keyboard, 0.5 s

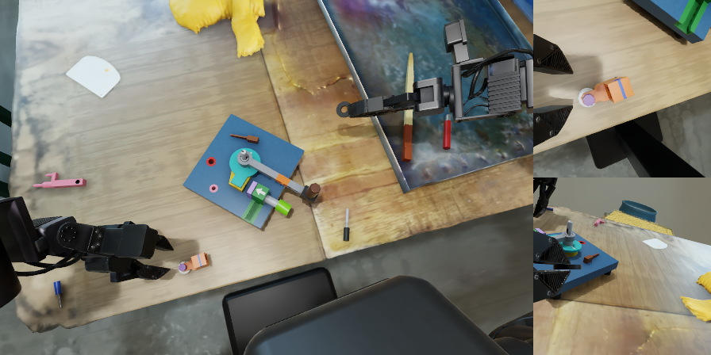R 187 539 329, -87 49 10, 49 81 31, 6. L -221 650 32, 37 93 -8, -4 -7 -100, 37. Camera 709, 0 95 32, 100 0 0

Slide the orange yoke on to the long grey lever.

R> x6 L> d34 r12 s11 i5 q14 l15
